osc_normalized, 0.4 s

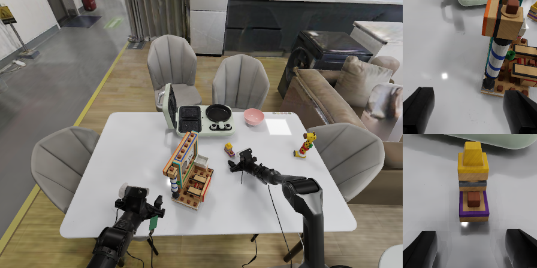R 548 -146 16, 77 39 -51, 45 -89 -1, 59. L 241 237 226, 80 -16 -58, -21 -98 -2, 60. Camera -74 79 875, 69 -4 -73, -3 -100 2

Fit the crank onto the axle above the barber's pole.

[0.005, 0.003, 0.000, -0.001, 0.007, -0.006, -0.42, 0.000, 0.000, 0.000, 0.000, 0.000, 0.000, -0.41]
